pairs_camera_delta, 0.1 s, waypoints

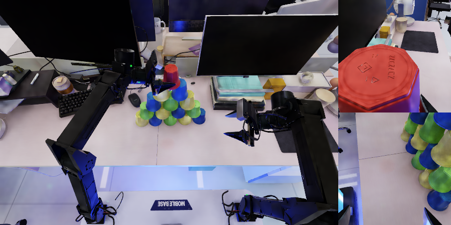R 218 44 597, -80 14 59, 23 -83 51, 71. L 5 -134 630, 95 -3 32, 20 84 -51, 65. Camera 805, 0 -53 -85

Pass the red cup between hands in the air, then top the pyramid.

R: position x=+1 y=+0 z=+0 rotation rx=-0.4 ry=-0.1 rz=-0.6 grip=+1 | L: position x=+1 y=+1 z=+0 rotation rx=+0.0 ry=-0.1 rz=-0.1 grip=-21
